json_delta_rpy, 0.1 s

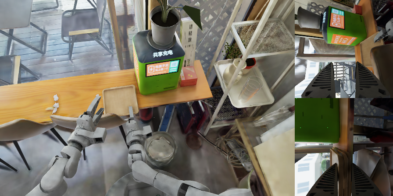R 601 8 17, 94 -1 -34, -34 0 -94, 41. L 542 148 269, 87 -38 -32, -34 1 -94, 68. Camera 47 7 1182, 47 -8 -88, -17 -99 0

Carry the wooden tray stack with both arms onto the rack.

{"right": {"position": {"x": 0.4, "y": 0.1, "z": 0.0}, "rotation": {"roll": -0.3, "pitch": 0.0, "yaw": 0.1}, "grip": 0.18}, "left": {"grip": 0.57}}
